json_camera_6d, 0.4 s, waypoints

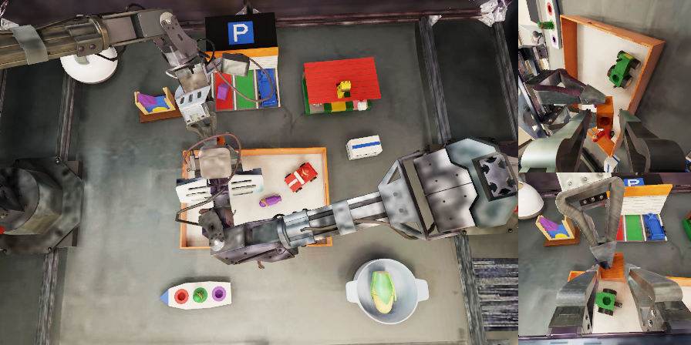R -81 -44 649, -15 -74 66, 99 -14 6, 30. L -91 -65 645, 33 76 56, -13 -55 83, 32. Camera 725, -2 -22 -98
{"right": {"position": [-0.081, -0.044, 0.649], "rotation": [-0.049, -0.659, -0.750, 0.988, -0.142, 0.061], "gripper": 0.030}, "left": {"position": [-0.091, -0.065, 0.645], "rotation": [-0.934, 0.348, 0.082, -0.131, -0.546, 0.828], "gripper": 0.032}}

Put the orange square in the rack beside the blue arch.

{"right": {"position": [-0.081, -0.043, 0.650], "rotation": [-0.049, -0.660, -0.750, 0.988, -0.143, 0.061], "gripper": 0.019}, "left": {"position": [-0.088, -0.060, 0.651], "rotation": [-0.934, 0.349, 0.079, -0.134, -0.546, 0.827], "gripper": 0.033}}
